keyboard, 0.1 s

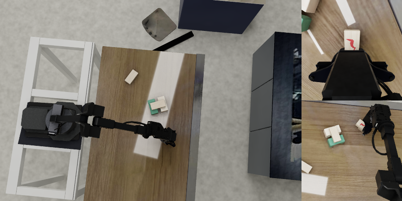R 53 1311 68, -2 100 0, 76 2 -65, 27. Camera 1347, 0 99 16, 100 0 0

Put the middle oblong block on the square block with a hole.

> a1 f2 x27
